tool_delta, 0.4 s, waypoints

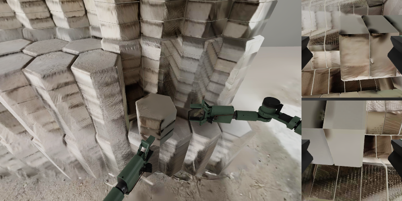R 198 535 511, -97 12 20, -12 -99 2, 75. L 5 534 330, 50 12 86, -6 99 -10, 75. Base. Head -4 42. Camera 1254, 0 66 75, 100 0 0

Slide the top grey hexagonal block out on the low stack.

R500500500499500500500 L500500500500501499500 B509496500
